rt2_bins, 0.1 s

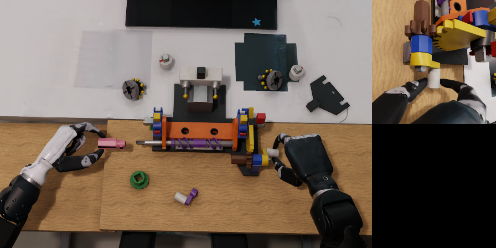R 466 -167 46, 27 51 -82, 94 7 35, 16, tips 10 95 161, 10 136 176, -5 100 117, -19 108 113, -38 117 111. L 444 203 67, 13 -95 -29, 91 0 41, 22, tips 10 104 158, 11 153 161, 26 112 111, 34 109 111, 57 108 108. Camera 119 -9 1117, 35 3 -94, 10 -100 0

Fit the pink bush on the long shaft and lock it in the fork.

0 130 128 133 127 127 129 255 128 128 128 128 128 128 128 128 128 128 128 128 128 128 128 128 128 128 128 128 128 240 128 128 128 128 128 128 128 128 128 128 128 128 128 128 128
